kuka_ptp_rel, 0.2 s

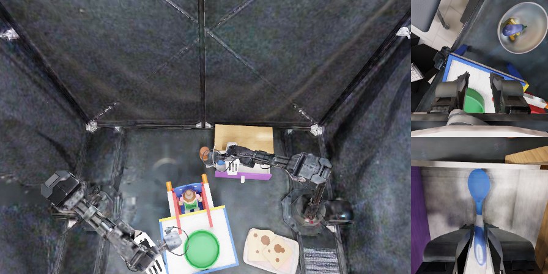R joints -29 14 19 -11 52 -23, 224 -143 34, 16 -1 -99, 99 -1 16, 9. L joints -35 3 -5 4 88 -71, -213 147 240, 0 -10 -100, 82 57 -6, 34. Camera -231 -23 1260, 43 1 -90, 2 -100 0

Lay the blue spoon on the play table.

R: GRIP(0.0)
L: PTP_REL {A1 -1.32, A2 -1.92, A3 9.14, A4 -0.70, A5 -4.93, A6 -7.82}
L: GRIP(34.3)
